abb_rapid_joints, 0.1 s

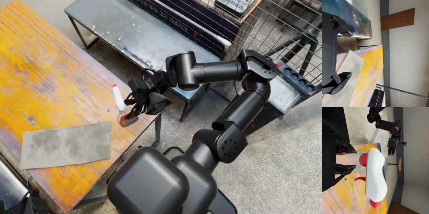R joints -120 -97 118 -143 -78 31 26, 336 -145 186, 30 81 -50, 94 -35 0, 35. L joints 1 9 26 -147 -7 72 -48, 462 332 148, 94 -24 -25, -25 -97 0, 105. Camera 47 -25 954, 23 -28 -93, -77 -64 0
T_ROB_R: MoveAbsJ [-119.8,-96.6,118.2,-142.7,-78.4,30.6,26.3], vmax, fine, tool0;
T_ROB_R: g_MoveTo 35.2;
T_ROB_L: MoveAbsJ [1.2,9.2,26.3,-147.2,-6.5,71.8,-48.3], vmax, fine, tool0;
T_ROB_L: g_MoveTo 104.6;

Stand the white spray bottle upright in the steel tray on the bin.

T_ROB_R: MoveAbsJ [-119.9,-96.8,118.0,-142.7,-78.3,30.7,26.5], vmax, fine, tool0;
T_ROB_R: g_MoveTo 0.0;
